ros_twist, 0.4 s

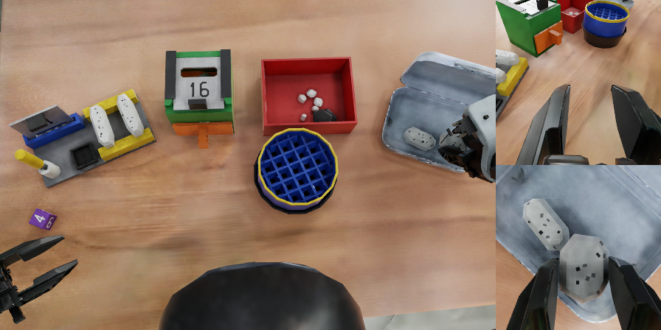R 297 -325 40, 49 19 -85, 36 -93 0, 34. L 147 247 151, 48 -81 -34, -85 -53 7, 32. Camera 113 16 689, 25 -1 -97, -4 -100 0

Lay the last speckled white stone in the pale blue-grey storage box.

right_twist: {linear: {x: 0.004, y: -0.004, z: -0.026}, angular: {x: 0.01, y: 0.00, z: -0.03}}
right_gripper: {position: 0.000}
left_twist: {linear: {x: 0.000, y: 0.000, z: 0.000}, angular: {x: 0.00, y: 0.00, z: 0.00}}
left_gripper: {position: 0.031}
